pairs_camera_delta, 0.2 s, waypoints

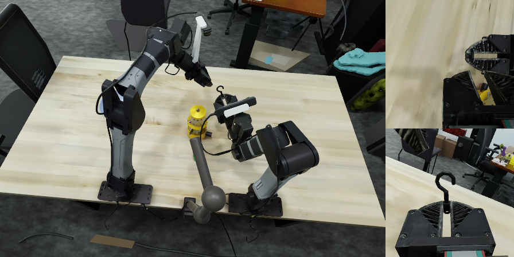R 124 -133 876, -22 -83 52, 94 -32 -12, 11. L 67 -188 813, 73 36 59, 17 73 -66, 25. Camera 846, 2 -50 -87

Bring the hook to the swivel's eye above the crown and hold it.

R: position x=+0 y=-1 z=-1 rotation rx=+0.1 ry=-0.1 rz=+0.2 grip=-4 | L: position x=+0 y=+0 z=+0 rotation rx=-0.1 ry=-0.1 rz=-0.1 grip=-1
